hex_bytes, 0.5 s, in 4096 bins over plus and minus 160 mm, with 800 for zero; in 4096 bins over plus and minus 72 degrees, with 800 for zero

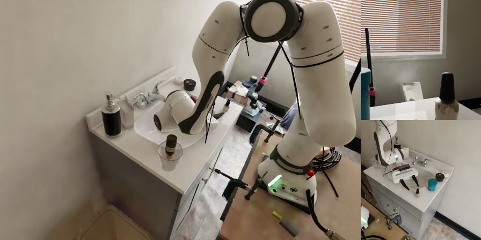R 258 565 741, 83 13 55, 55 0 -83, 68. Camera 642, 9 66 74, 99 -13 0

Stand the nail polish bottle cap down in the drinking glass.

7C77FE9E2800800800223
